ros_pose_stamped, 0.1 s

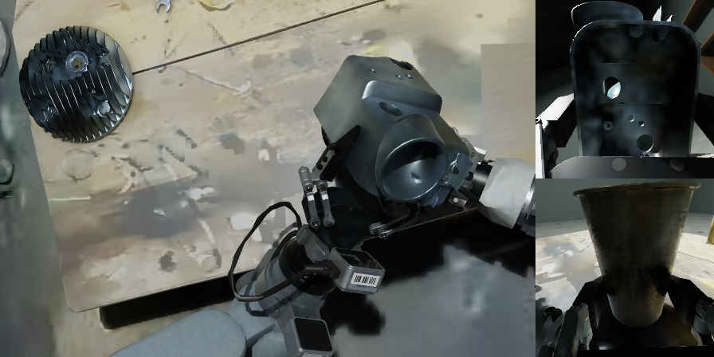R 592 22 248, 36 92 -12, 93 -37 0, 58. L 554 -24 446, 63 -49 61, -11 -83 -55, 89. Camera 449 -1 1067, 11 15 -98, 2 -99 -15
right_pose: {position: {x: 0.5920, y: 0.0217, z: 0.2482}, orientation: {x: -0.620, y: -0.421, z: -0.547, w: 0.374}}
right_gripper: {position: 0.0581}
left_pose: {position: {x: 0.5536, y: -0.0244, z: 0.4462}, orientation: {x: -0.334, y: 0.289, z: -0.896, w: 0.045}}
left_gripper: {position: 0.0893}

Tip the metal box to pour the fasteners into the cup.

right_gripper: {position: 0.0172}
left_pose: {position: {x: 0.5532, y: -0.0232, z: 0.4434}, orientation: {x: -0.338, y: 0.290, z: -0.894, w: 0.047}}
left_gripper: {position: 0.0483}
